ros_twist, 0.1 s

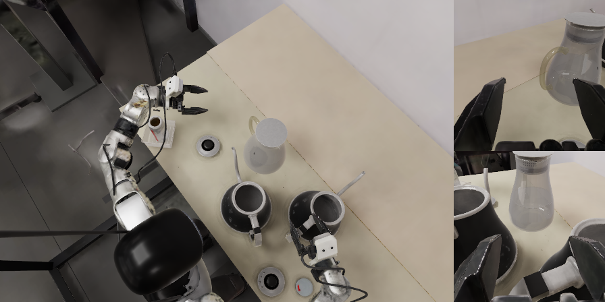R 325 -113 188, 29 92 -25, 95 -30 0, 57. L 316 321 200, 81 -55 -18, -57 -82 -3, 56. Camera 102 -88 996, 21 29 -94, 81 -59 0

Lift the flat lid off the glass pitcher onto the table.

right_twist: {linear: {x: 0.035, y: 0.076, z: -0.004}, angular: {x: -0.08, y: 0.03, z: 0.01}}
right_gripper: {position: 0.058}
left_twist: {linear: {x: 0.039, y: -0.095, z: -0.021}, angular: {x: 0.07, y: 0.14, z: -0.30}}
left_gripper: {position: 0.055}
